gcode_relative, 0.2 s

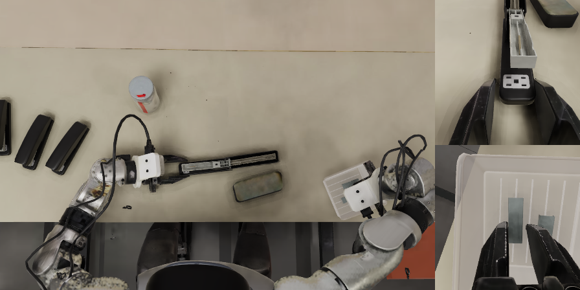R 193 -332 16, -19 27 -94, 90 43 -6, 16. L 235 48 9, 14 -91 -38, -99 -15 0, 29. Camera 153 -2 855, 16 -3 -99, 3 -100 3

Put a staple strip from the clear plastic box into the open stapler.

T1 G91 G1 X0.0 Y-0.2 Z1.0 A-0.3 B-0.2 C-0.1 S6.6
T2 G91 G1 X0.0 Y0.0 Z0.0 A0.0 B0.0 C0.0 S0.0
